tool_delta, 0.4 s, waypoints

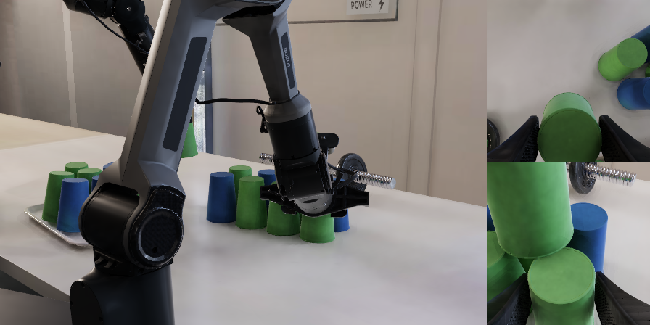R 121 261 883, 21 43 88, 97 0 -23, 49. L -124 144 1080, 39 90 20, 44 1 -90, 46. Camera 321, 0 21 98, 100 0 0

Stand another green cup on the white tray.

R500500500500500500496 L389421424509503488495
